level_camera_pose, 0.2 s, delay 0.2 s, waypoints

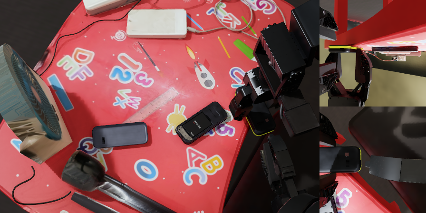R 206 973 406, 1 100 -1, -94 1 -34, 51. L 226 970 331, -23 1 97, 0 -100 1, 42. Camera 985, 0 92 39, 100 0 0
R552743352501600499406501466051 L557743333477501597500400501042

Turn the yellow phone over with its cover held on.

R552743351500600499406500465046 L556744337476501597500400501041
